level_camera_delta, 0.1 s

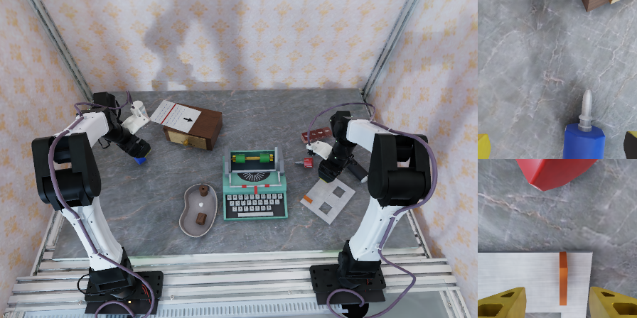R 317 830 499, 0 100 0, 68 0 73, 37. L -340 791 594, 17 91 38, 79 11 -61, 78. Camera 866, 1 83 56, 100 -1 0

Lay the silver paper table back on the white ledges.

R498515505499500500501 L497508465484507496501
